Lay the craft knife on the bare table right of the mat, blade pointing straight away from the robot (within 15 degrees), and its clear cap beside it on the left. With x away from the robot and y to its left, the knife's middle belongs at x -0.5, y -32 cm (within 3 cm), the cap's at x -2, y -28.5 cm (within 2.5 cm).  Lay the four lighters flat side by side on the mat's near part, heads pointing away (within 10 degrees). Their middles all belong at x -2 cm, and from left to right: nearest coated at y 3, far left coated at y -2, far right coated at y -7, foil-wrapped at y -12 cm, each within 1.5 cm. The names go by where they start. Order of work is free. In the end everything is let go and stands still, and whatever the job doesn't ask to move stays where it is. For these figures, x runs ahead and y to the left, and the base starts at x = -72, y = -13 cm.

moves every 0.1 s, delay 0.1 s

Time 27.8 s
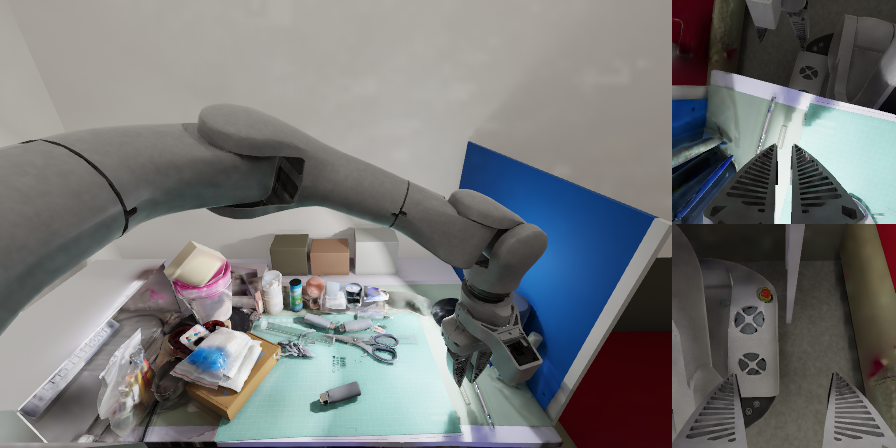C527 R583690286500594534600501497119e563574187 L557629337504599510405507471019e477504322 E500527

L442497502497456501506
L441498501497456500508e464507511
L441499501497455500506e461516510
L440499502497455500508
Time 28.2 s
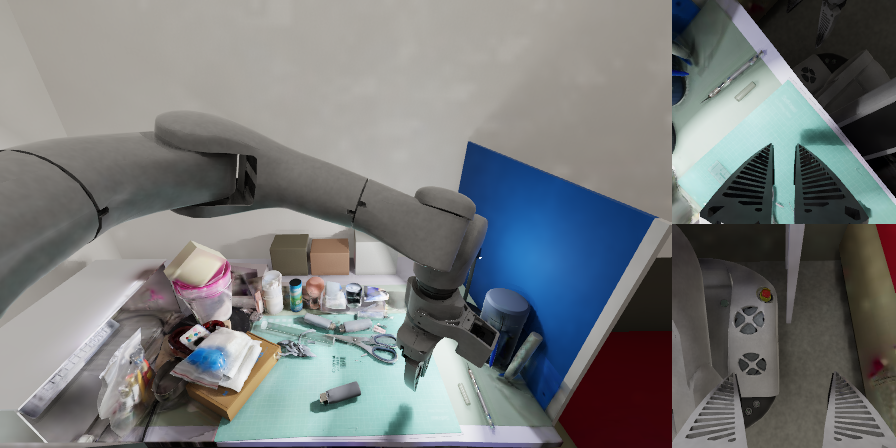C527 R583690286500594534600501497119e563574187 L533628336498600506440504420028e464505326 E500527

L439502500497456499506
L436497504498452498507e458471497
L424494507499443499505e445469495
L424491506499443499505e445467492
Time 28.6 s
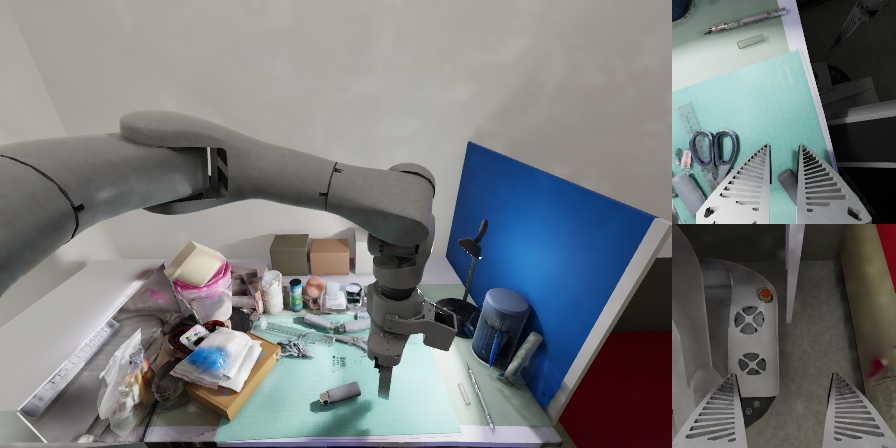C527 R583690286500594534600501497119e563574187 L519631334498600500474500403036e455504327 E500527

L427489506499444499500e445463489
L442486508500454500500e455469489
L458485510501465500500e467476491
L475487511502477500500e479484493
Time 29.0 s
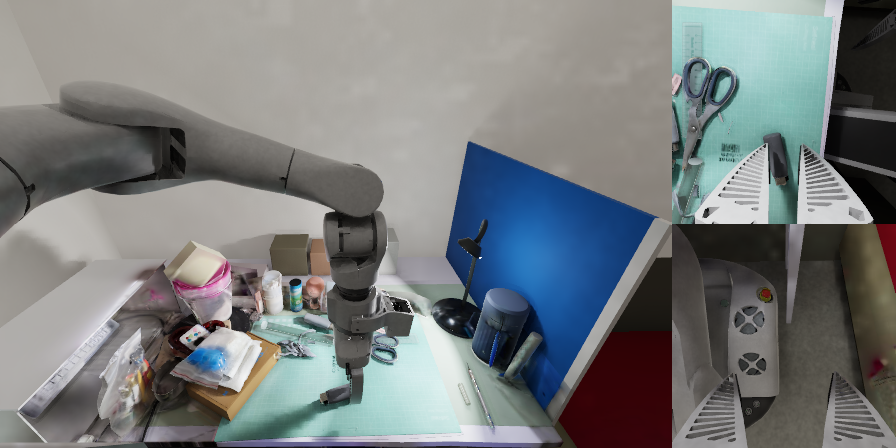C527 R583690286500594534600501497119e563574187 L504631332499600496513496401039e445498326 E500527

L493492511502491500500
L501497504
L501499502
hold
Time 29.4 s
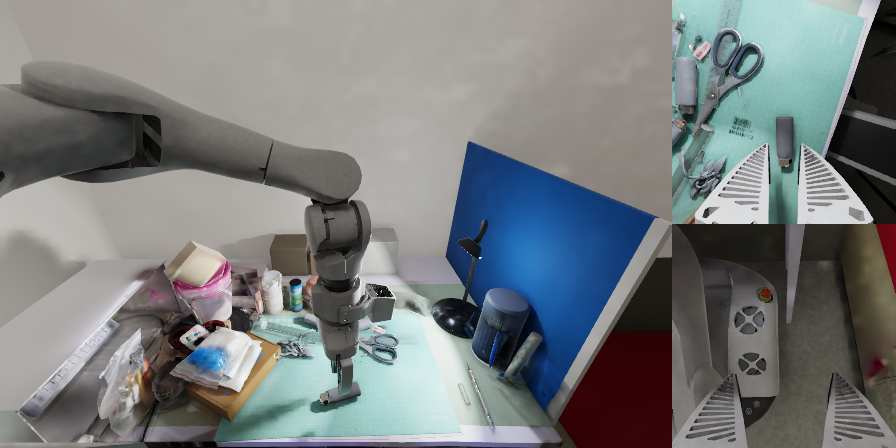C527 R583690286500594534600501497119e563574187 L499628334499600498526498404039e440494325 E500527

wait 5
L501508500
L501517499
L501524499
L501525500e509505503
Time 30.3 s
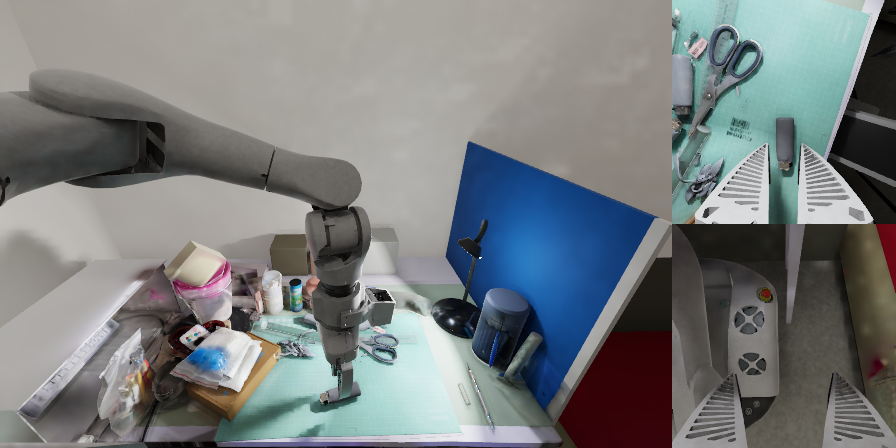C527 R583690286500594534600501497119e563574187 L500632334499600498527498404039e441496325 E500527

L501518500e510498500
L503507503
L502503504
L501504502
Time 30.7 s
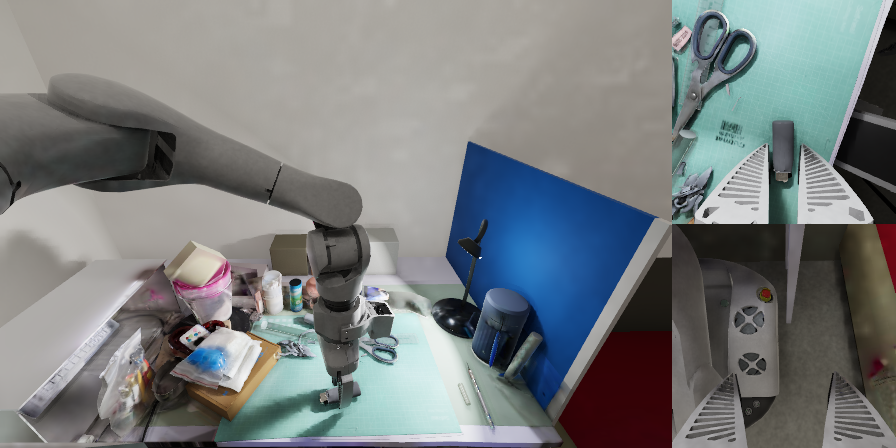C527 R583690286500594534600501497119e563574187 L500638334499600497527498404039e444497326 E500527

L501503501501500499495e505493499
L500502501501500499495e506491498
L503498503501501500481
L502499502501501500485
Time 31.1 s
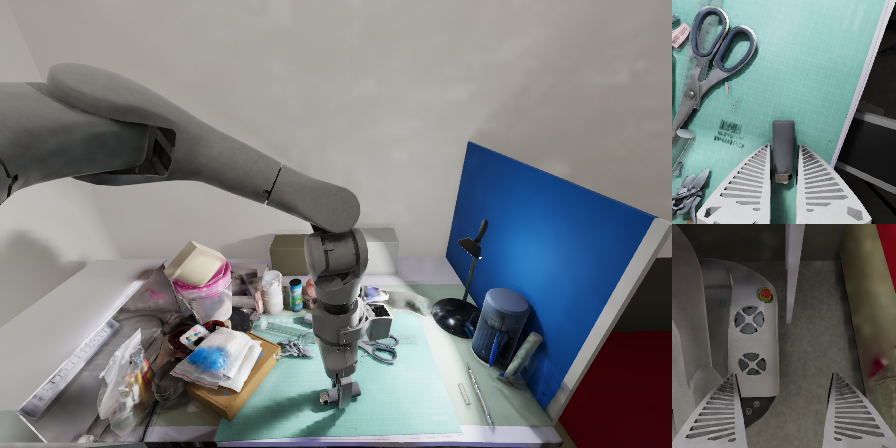C527 R583690286500594534600501497119e563574187 L499639334500600498527498404030e445496326 E500527

L500500501500500500493
L499500501500500500494
L500500501500500500494
L500500501500500500504
hold
L499490500500504500500
L498480500500507500500
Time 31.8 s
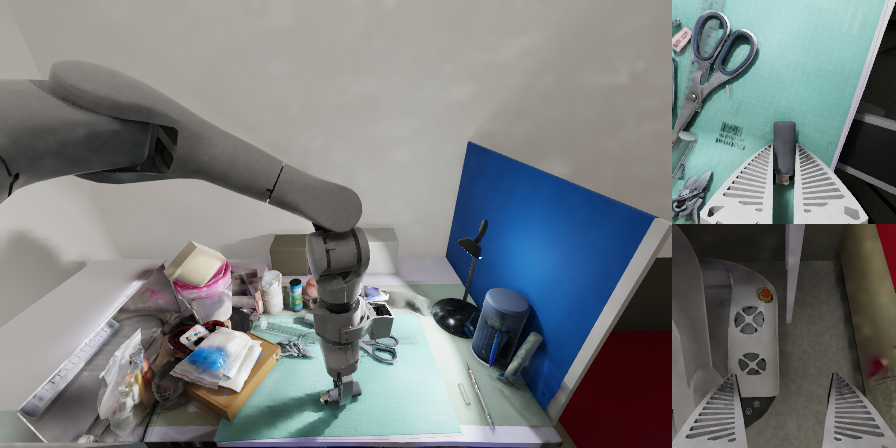C527 R583690286500594534600501497119e563574187 L500639334500600498526498403026e445495325 E500527

L494481500500522500500
L490487500500536500500
L486494495499543501500e493478491
L485496494499548501500e496471488
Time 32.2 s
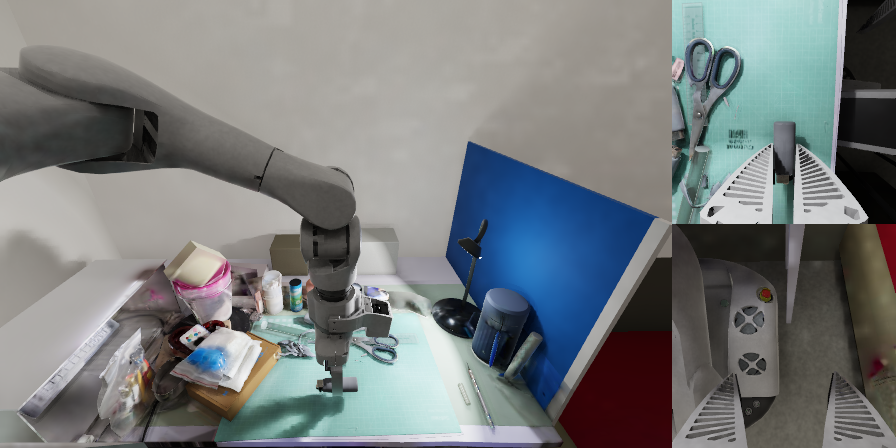C527 R583690286500594534600501497119e563574187 L497634336499600499495499400026e442491324 E500527

L485495495499552501500e496470487
L485495494499554500500e494473487
L484495493499553501500e494477488
L486495494499550501500
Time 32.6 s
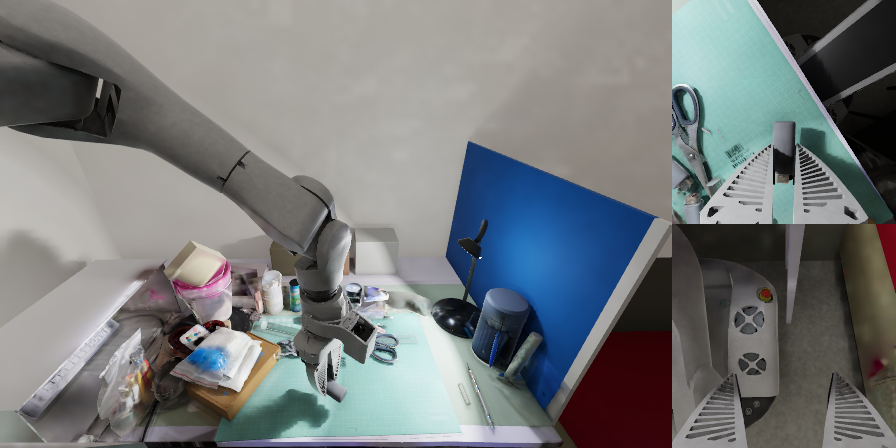C527 R583690286500594534600501497119e563574187 L491634337498600500435498424026e440483320 E500527

L489496496499544500500
L490498497499541499500
L492500498499533500500
L494502498499525500500
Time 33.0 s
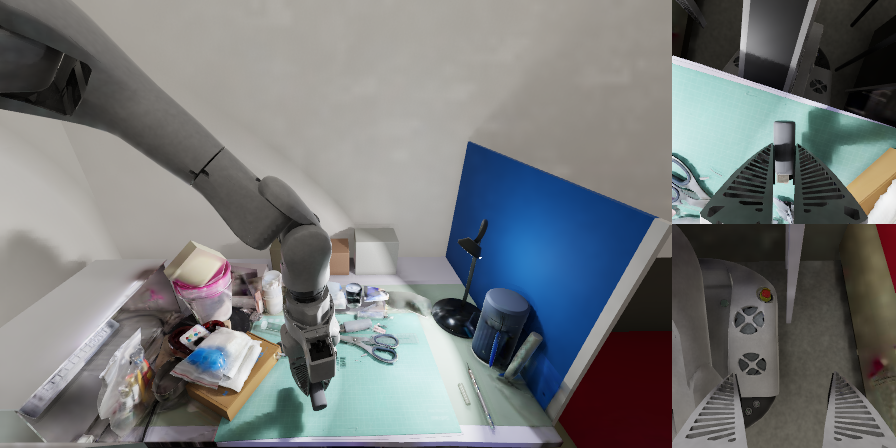C527 R583690286500594534600501497119e563574187 L486633337497600501403498477026e439478317 E500527

L496508499500518500500e499506503
L497513498500513500500
L499512497499507499500
L500509497
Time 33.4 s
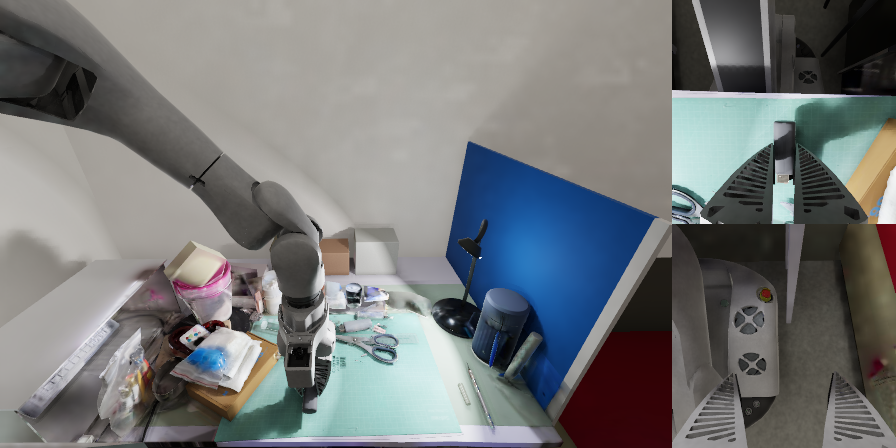C527 R583690286500594534600501497119e563574187 L485636337497600502400497501026e439479318 E500527

L501505498
L501504499
L501503500
hold
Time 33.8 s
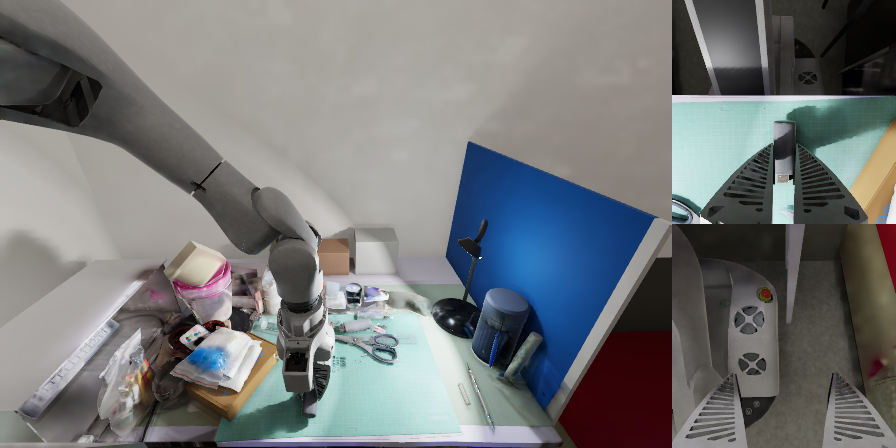C527 R583690286500594534600501497119e563574187 L485638336498600501400498502026e439481319 E500527

hold
hold
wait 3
L500500500500500500514
L500499500500500500511
